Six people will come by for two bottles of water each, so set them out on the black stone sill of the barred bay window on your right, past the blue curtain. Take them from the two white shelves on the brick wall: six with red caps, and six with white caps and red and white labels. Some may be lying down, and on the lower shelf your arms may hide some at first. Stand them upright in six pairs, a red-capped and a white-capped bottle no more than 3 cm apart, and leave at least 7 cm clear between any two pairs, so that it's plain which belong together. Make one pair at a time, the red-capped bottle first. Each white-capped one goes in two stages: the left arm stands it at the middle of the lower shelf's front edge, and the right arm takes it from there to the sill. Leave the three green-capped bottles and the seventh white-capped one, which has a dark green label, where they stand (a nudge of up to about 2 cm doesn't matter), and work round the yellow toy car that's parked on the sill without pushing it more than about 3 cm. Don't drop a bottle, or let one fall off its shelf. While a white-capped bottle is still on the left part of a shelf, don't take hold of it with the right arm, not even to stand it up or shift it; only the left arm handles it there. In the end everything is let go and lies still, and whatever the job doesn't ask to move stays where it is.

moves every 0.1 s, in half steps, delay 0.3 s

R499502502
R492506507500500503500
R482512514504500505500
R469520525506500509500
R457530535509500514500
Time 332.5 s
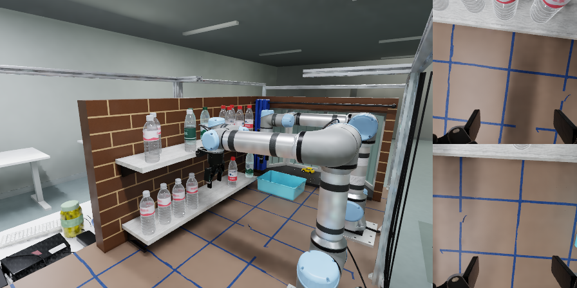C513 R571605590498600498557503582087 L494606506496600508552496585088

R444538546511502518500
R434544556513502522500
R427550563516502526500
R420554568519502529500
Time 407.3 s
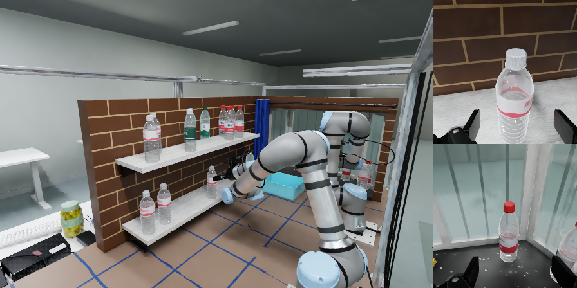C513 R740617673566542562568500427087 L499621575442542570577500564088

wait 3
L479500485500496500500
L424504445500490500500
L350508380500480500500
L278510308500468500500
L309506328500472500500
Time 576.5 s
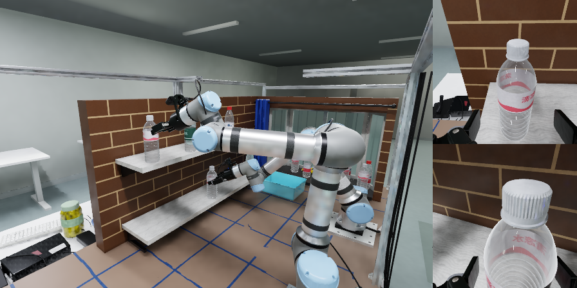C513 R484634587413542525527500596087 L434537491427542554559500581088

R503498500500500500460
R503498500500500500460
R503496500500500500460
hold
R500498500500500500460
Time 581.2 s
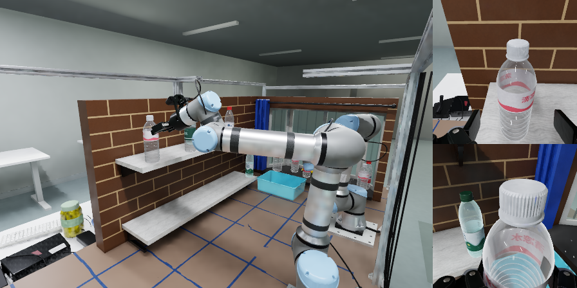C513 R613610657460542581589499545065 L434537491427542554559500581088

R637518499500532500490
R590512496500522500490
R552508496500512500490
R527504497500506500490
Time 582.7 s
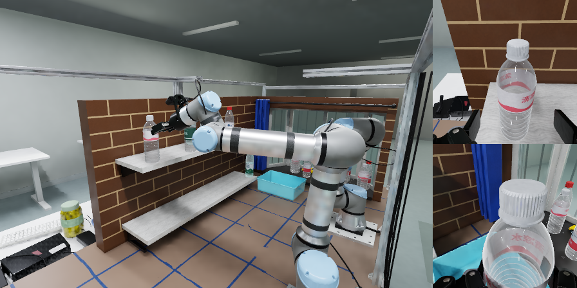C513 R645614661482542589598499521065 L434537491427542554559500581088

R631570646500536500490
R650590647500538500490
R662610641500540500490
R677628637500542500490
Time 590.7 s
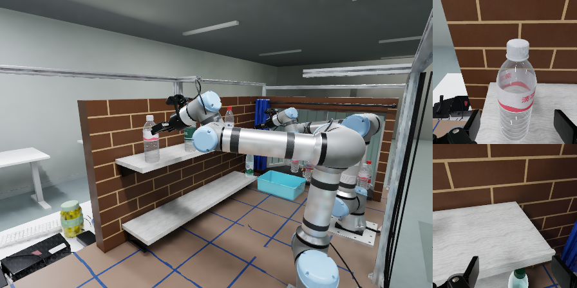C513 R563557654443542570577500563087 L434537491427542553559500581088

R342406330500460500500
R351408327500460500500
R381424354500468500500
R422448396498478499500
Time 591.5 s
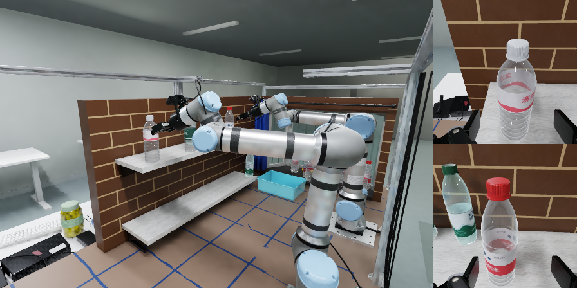C513 R530538621425542551556500583087 L434537491427542553559500581088

hold
hold
hold
hold
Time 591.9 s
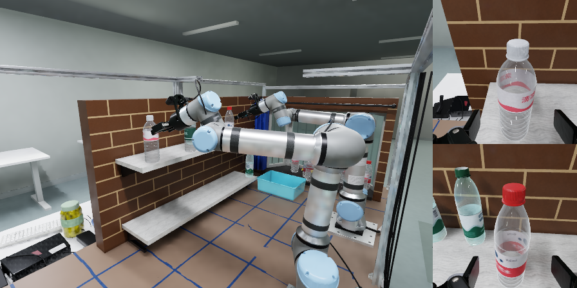C513 R529537619424543549555500584087 L434537491427542553559500581088

hold
R469518522
R411550561
R381570581
R395562569
R425546549
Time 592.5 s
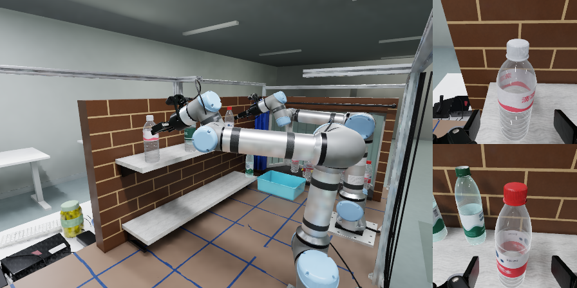C513 R527538620424543549554500584087 L434537491427542553559500581088

R457526528
R479512515
R490506507
R496502502
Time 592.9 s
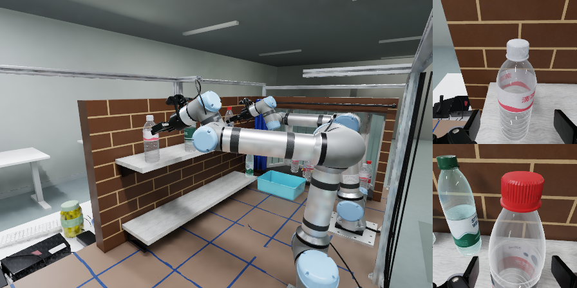C513 R515545628424543549554500584087 L434537491427542553559500581088

hold
R504498498
R504496498
R504496498
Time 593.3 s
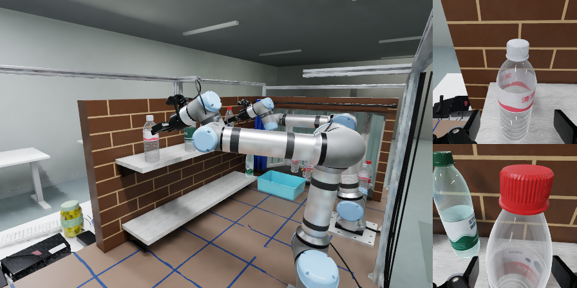C513 R513546629424543549554500584087 L434537491427542553559500581088

R504496498
R504498498
hold
hold
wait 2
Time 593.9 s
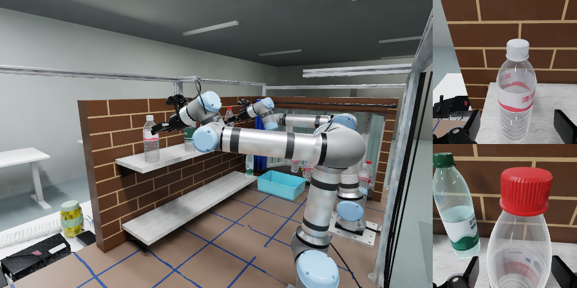C513 R513546629424543549554500584087 L434537491427542553559500581088

hold
R499502502500500500460
R499502502500500500460
R499502502500500500460
hold
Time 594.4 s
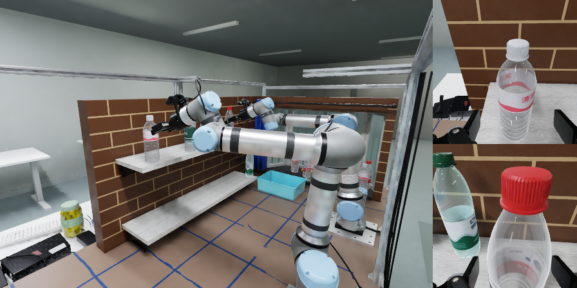C513 R513546629424543549554500584087 L434537491427542553559500581088

R499502502500500500460
R499500502500500500460
R504484498500500500460
R509466494500500500460
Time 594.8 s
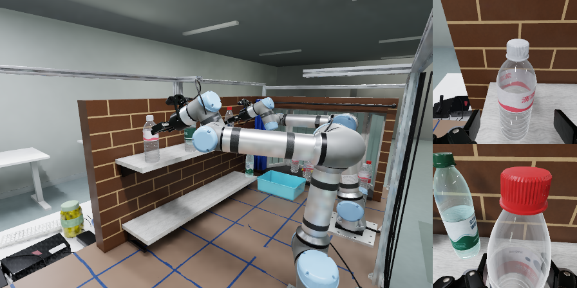C513 R513546629424543549554500584062 L434537491427542553559500581088

R519464487500500500460
R529464481
R530468480
R549458467
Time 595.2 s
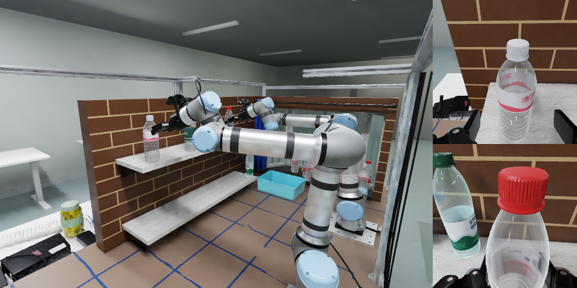C513 R514545629424543549554500584061 L434537491427542553559500581088

R569448454
R587430442
R600420434
R606414429
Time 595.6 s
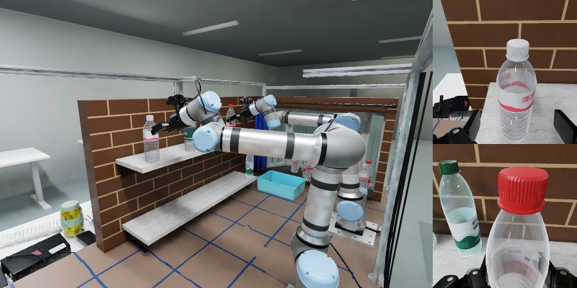C513 R517542627424543549554500584061 L434537491427542554559500581088

R610412427
R586432444
R560452459
R535470476
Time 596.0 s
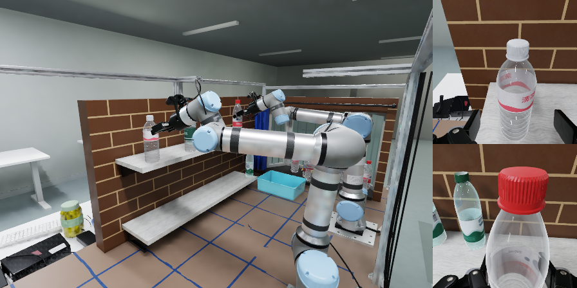C513 R530532618424543549554500584061 L434537491427542554559500581088

R519482487
R510488493
R506490495
R504492498
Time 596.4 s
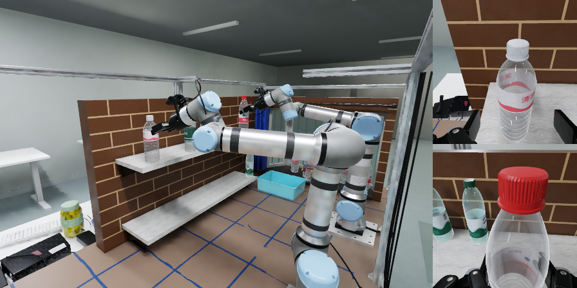C513 R536527614424543549554500584061 L434537491427542553559500581088

R501496498
hold
hold
hold
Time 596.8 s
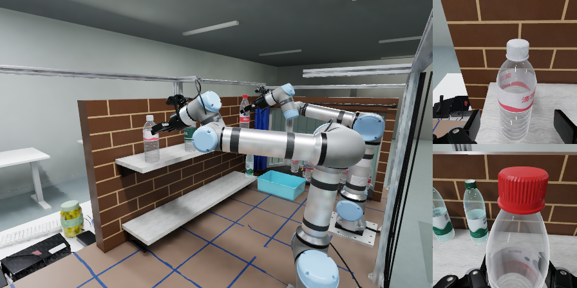C513 R537526613424543549554500584061 L434537491427542554559500581088

hold
R520516534500508500490
R573560618500528500490
R660620718498556499490
R652610703498552499490
R626588656498542499490
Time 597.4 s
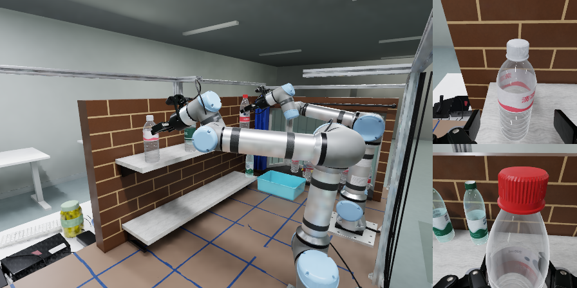C513 R538527616425542551556500583061 L434537491427542554559500581088

R687618689498556499490
R649592641500544500490
R730634683498564499490
R686606639500550500490
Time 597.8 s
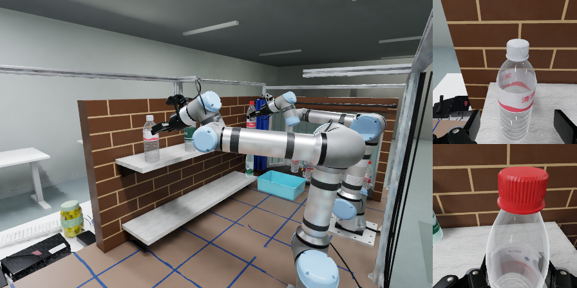C513 R555540639437543565572500570061 L434537491427542553559500581088

R728624642498558499490
R673592599500542500490
R659582581500538500490
R608554552500526500490
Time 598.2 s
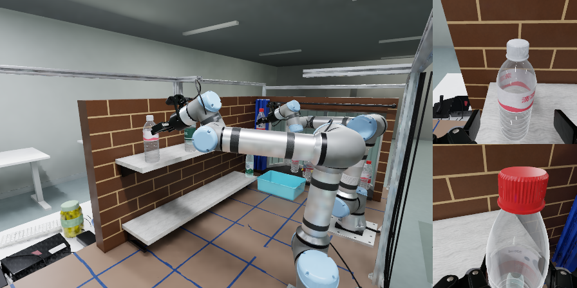C513 R579554659454543577586500551061 L434537491427542554559500581088

R569534531500516500490
R540520517500510500490
R520510507
R510506503
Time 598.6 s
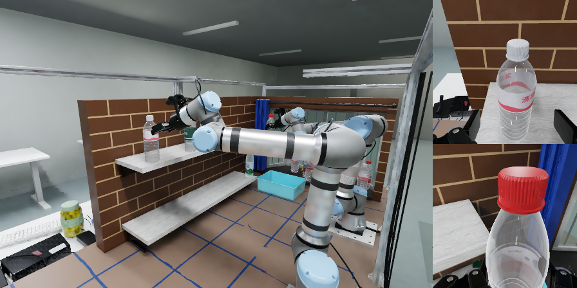C513 R595562668465543583592500539061 L434537491427542554559500581088

R506504502
hold
hold
hold
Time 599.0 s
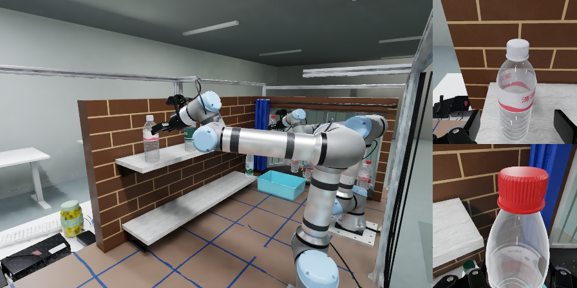C513 R599564669467543584593500536061 L434537491427542553559500581088

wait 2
R516518529500506500490
R565570597500526500490
R640638674500550500490
R632630661498546499490
R690674691500560500490
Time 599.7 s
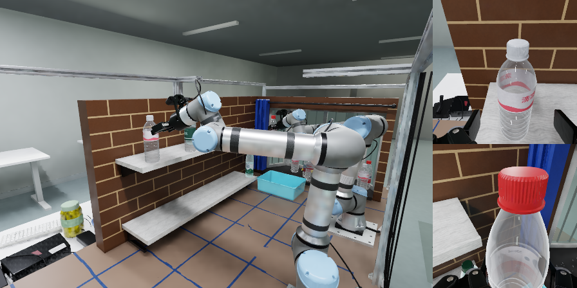C513 R600565671469543585594500535061 L434537491427542554559500581088

R649634639500546500490
R681656639500552500490
R637616598500538500490
R629606582500536500490
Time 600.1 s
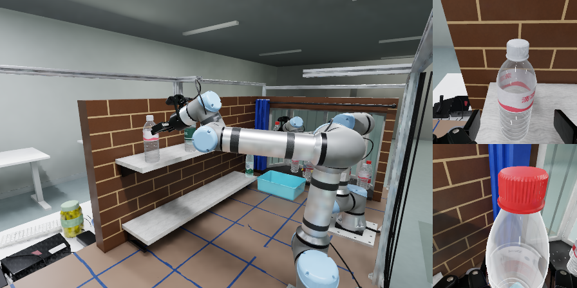C513 R618582693488543589599500513061 L434537491427542554559500581088

R588572552500524500490
R558548532500516500490
R531528518500508500490
R516516509
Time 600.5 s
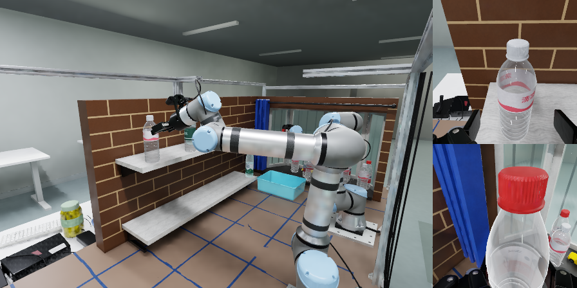C513 R635596705503543590600500497061 L434537491427542554559500581088

R508508503
R503506502
hold
hold
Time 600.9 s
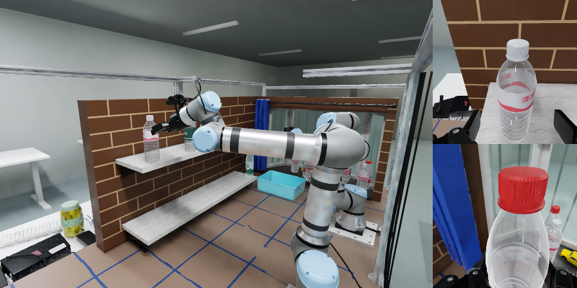C513 R639599707506543590600500493061 L434537491427542554559500581088

hold
hold
hold
R499500512
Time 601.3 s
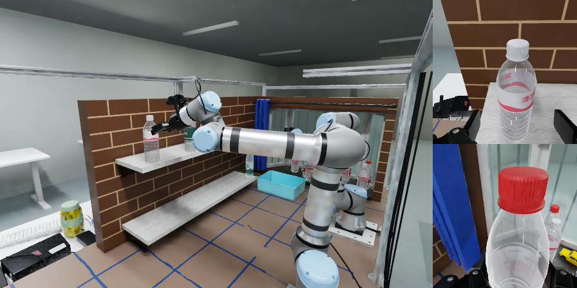C513 R639600707506543590600500493061 L434537491427542554559500581088

R501508543500502500490
R503520591500506500490
R507538646500510500490
R514564698500514500490
R520594737500516500490
R518584692500514500490
R524610704500514500490
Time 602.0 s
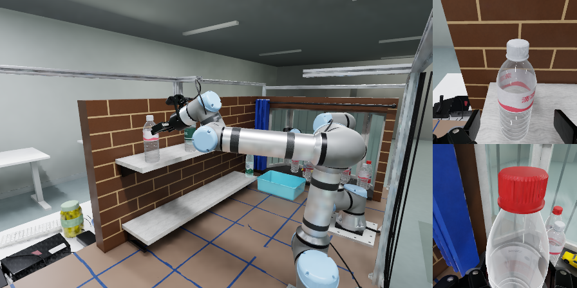C513 R639603719508543590600500491061 L434537491427542554559500581088

R531634708500516500490
R527612663502512501490
R534634671503514500490
R537648663503514500490
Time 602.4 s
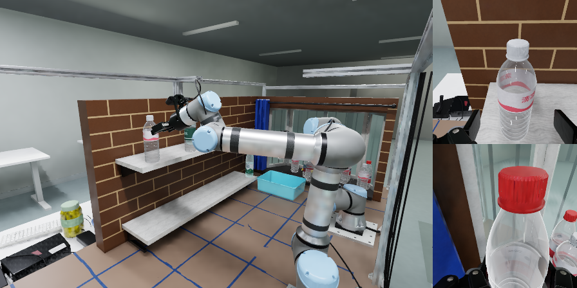C513 R642615745514543589599500485061 L434537491427542554559500581088

R542660657503514500490
R540656638500514500490
R533626604500510500490
R523586567500508500490
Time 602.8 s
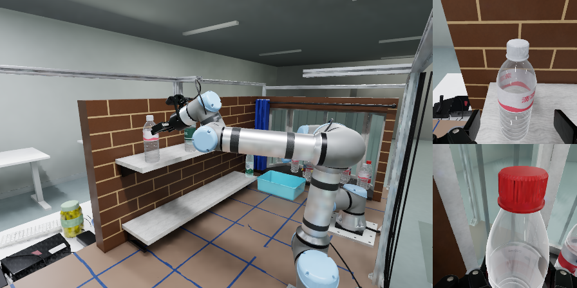C513 R645632765519543588598500479061 L434537491427542554559500581088

R514552538
R509526519
R505512511
R504504505
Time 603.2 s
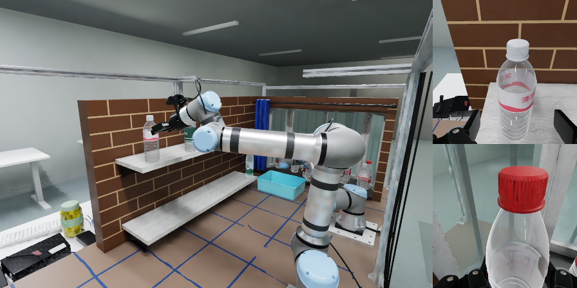C513 R649645776522543588597500476061 L434537491427542554559500581088

hold
hold
hold
hold
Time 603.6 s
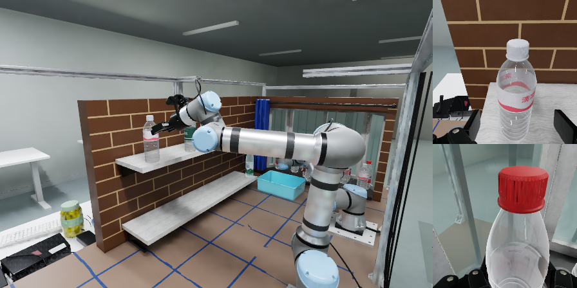C513 R650648778523543587597500475061 L434537491427542554559500581088

hold
R498502499
R498506499
R500508497
R500510497
R498510499
R498510499
R498508499500500500527
R498506499500500500527
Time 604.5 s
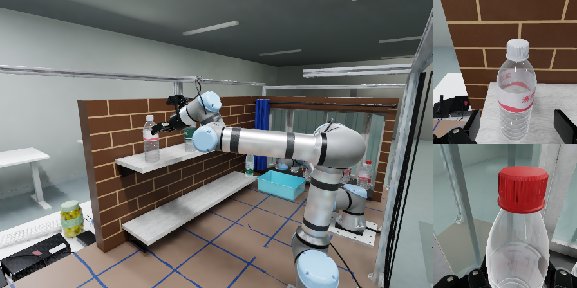C513 R650648778523543587597500474061 L434537491427542553559500581088

R498504499500500500527
R498504499500500500527
R488478462500498500527
R480454426500498500513
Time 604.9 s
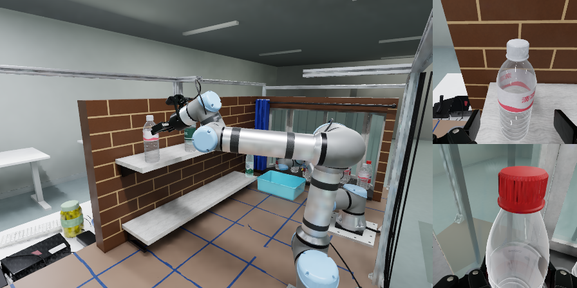C513 R650649778523543587597500474061 L434537491427542554559500581088

R470428392
R464408367
R470424392
R479446423
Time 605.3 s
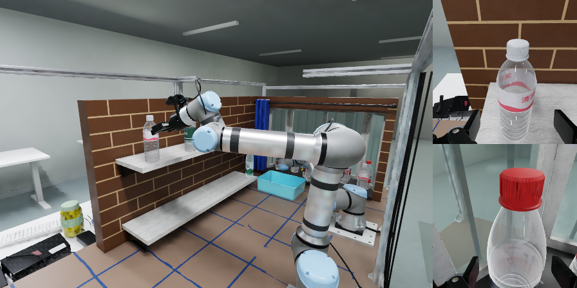C513 R649646773523543588597500475087 L434537491427542554559500581088

R489468455
R494482478
R495490489
R498494496
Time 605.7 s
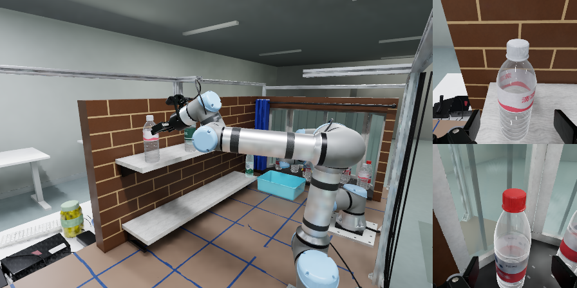C513 R646638762523542588597500475087 L434537491427542553559500581088

hold
hold
R500502503
R500502503
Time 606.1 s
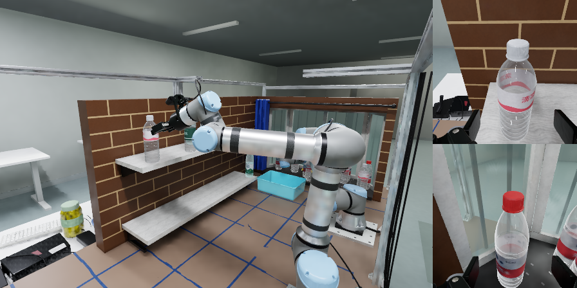C513 R645636759522542588597500475087 L434537491427542553559500581088

R500502503
R500504503
R500504503
R502506501
hold
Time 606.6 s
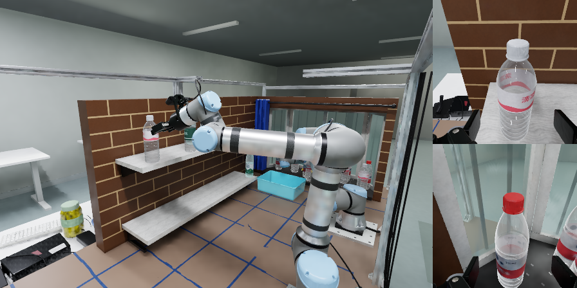C513 R645636760522542588597500475087 L434537491427542554559500581088

L468514524
L408548572
L378568599
L393562588
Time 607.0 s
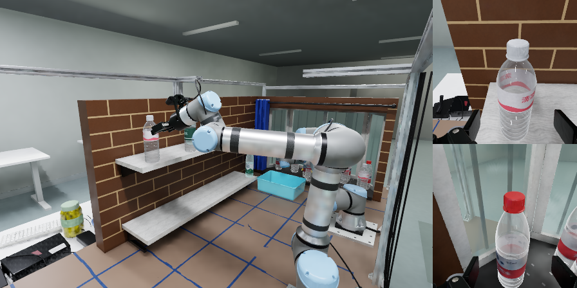C513 R645637760522542588597500475087 L434537491427542554559500581088

L424548566
L457528538
L477514521
L489506509
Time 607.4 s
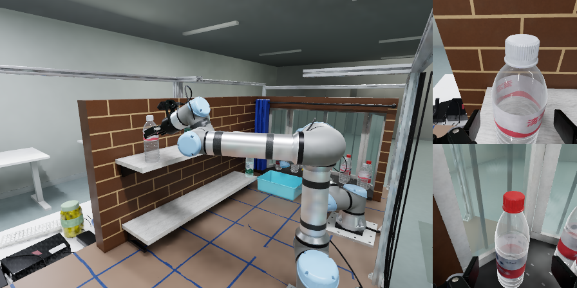C513 R645637760522542588597500475087 L421544501427542553559500581088

L494502505
hold
hold
hold
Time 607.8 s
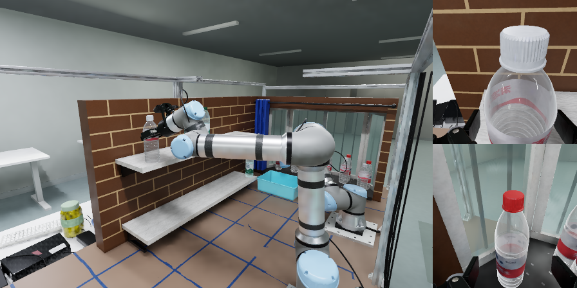C513 R645637760522542588597500475087 L418546504427542553559500581088

hold
hold
L501500498500500500460
L501500498500500500460
L501500498500500500460
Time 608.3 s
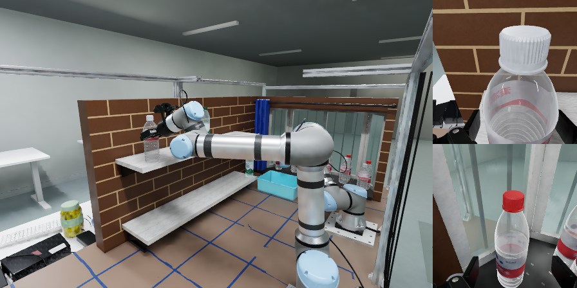C513 R645637760522542588597500475087 L418546504427542553559500581088

hold
L501502498500500500460
L501502498500500500460
L505484496500500500460
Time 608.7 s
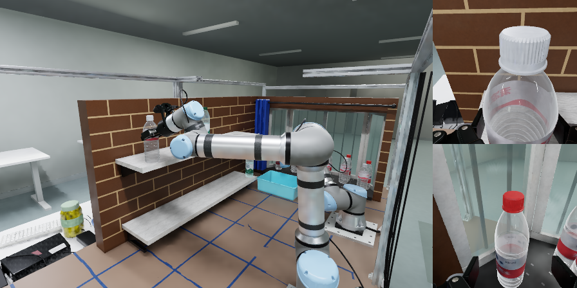C513 R645637760522542588597500475087 L418546504427542554559500581065

L510466493501500498460
L535446476
L559426456
L581414440
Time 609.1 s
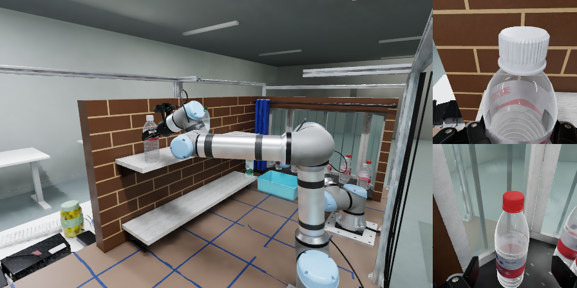C513 R645637760522542588597500475087 L419545503427543553559500581064

L595410431
L602412426
L605412424
L607412422
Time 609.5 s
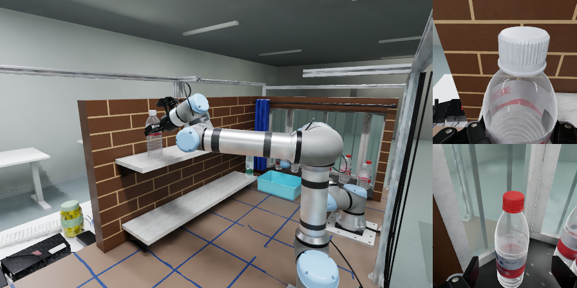C513 R645637760522542588597500475087 L426537498427543554559499581064

L608412423
L582432441
L557452460
L533472479
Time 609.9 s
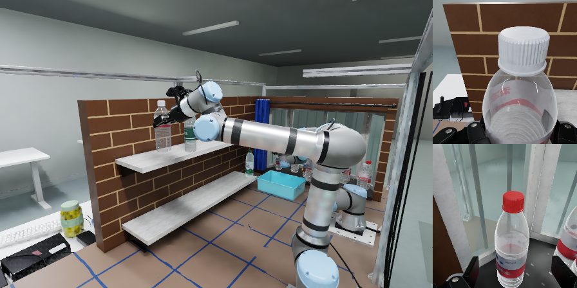C513 R645637760522542588597500475087 L438526489427543554559499581064

L517484490
L508492496
L504494498
L503496500
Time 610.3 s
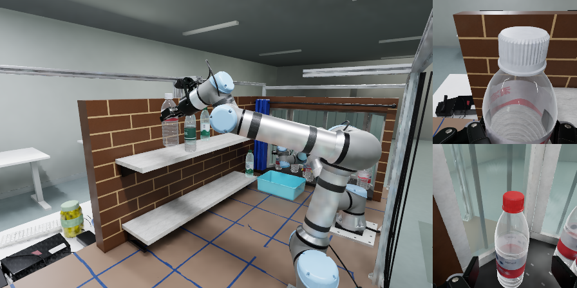C513 R645637760522542588597500475087 L445521484427543554559499581064

hold
hold
hold
hold
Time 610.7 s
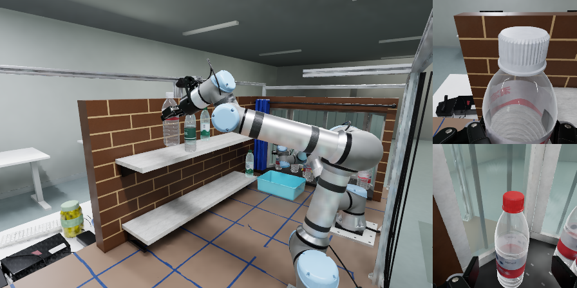C513 R645637760522542588597500475087 L446521484427542554559499581064

L500508507
L502532524499502502490
L509570551498506499490
L523616584498508499490
L543662613498512499490
L570700638498514499490
L565666612498512499490
L590686621498512499490
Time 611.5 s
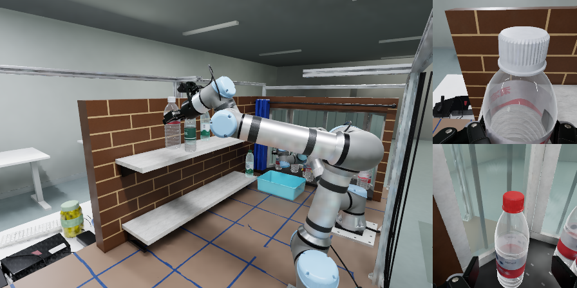C513 R645637760522542588597500475087 L447529490428542555561500579064

L619702622498514499490
L601664596500512497490
L631684596500512497490
L655692589498514499490
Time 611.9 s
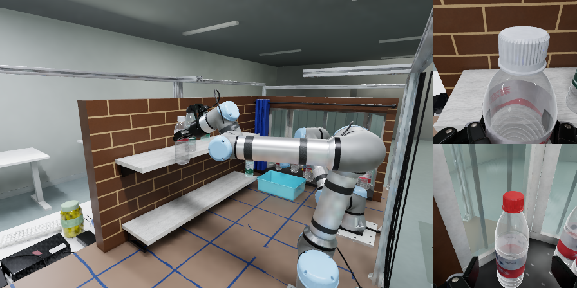C513 R645637760522542588597500475087 L456551506432543559566501576064

L629654567500510500490
L650662560500512500490
L657656546500512500490
L663652535500512500490
